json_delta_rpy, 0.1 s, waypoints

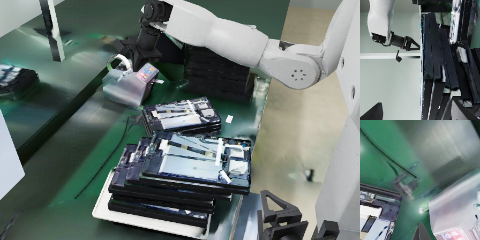R 684 -261 221, 37 5 -93, 71 -66 25, 0. L 275 215 225, 43 -90 -1, 0 1 -100, 59. Camera 360 687 788, 15 -77 -62, -98 -19 1

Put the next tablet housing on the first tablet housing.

{"done": true}
